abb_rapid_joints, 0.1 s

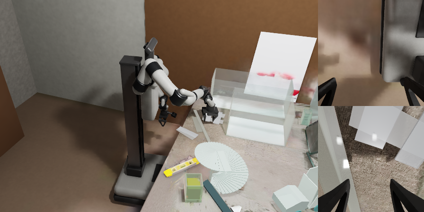R joints -63 30 -78 -106 -7 51 -64, 448 -28 48, -1 1 -100, 97 26 -1, 54. L joints 59 60 6 -117 48 40 14, 74 304 -278, 1 0 -100, 0 -100 0, 89. Torso joints 585. Base. Camera 431 -1647 1249, -17 81 -56, 98 20 0
T_ROB_R: MoveAbsJ [-63.0,30.2,-78.4,-105.8,-6.5,51.4,-64.2], vmax, fine, tool0;
T_ROB_R: g_MoveTo 54.4;
T_ROB_L: MoveAbsJ [59.4,59.6,5.9,-117.4,47.6,40.4,14.0], vmax, fine, tool0;
T_ROB_L: g_MoveTo 88.9;
Set_torso [584.9];
Set_base [0.0,0.0,0.0];

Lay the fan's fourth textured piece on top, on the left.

T_ROB_R: MoveAbsJ [-64.7,36.1,-81.2,-109.9,-8.4,42.7,-64.2], vmax, fine, tool0;
T_ROB_R: g_MoveTo 55.6;
T_ROB_L: g_MoveTo 89.6;
